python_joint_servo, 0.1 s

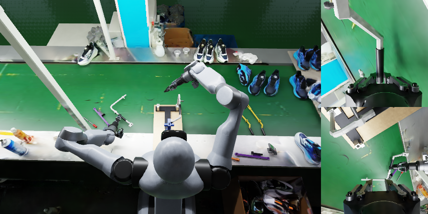R joints -118 -77 61 63 -61 25 53, 608 29 307, 1 67 -74, -88 36 32, 29. L joints 149 24 -59 -95 6 28 -27, 552 406 26, 87 -7 -49, -40 46 -79, 17. Camera -192 33 1330, 54 2 -84, 3 -100 -1
right.servo_j([-2.060, -1.349, 1.056, 1.107, -1.070, 0.429, 0.920])
right.gripper.move(0.029)
left.servo_j([2.606, 0.411, -1.033, -1.660, 0.106, 0.491, -0.465])
left.gripper.move(0.017)

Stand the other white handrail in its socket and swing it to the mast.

left.servo_j([2.478, 0.345, -0.993, -1.734, 0.171, 0.478, -0.381])
left.gripper.move(0.000)
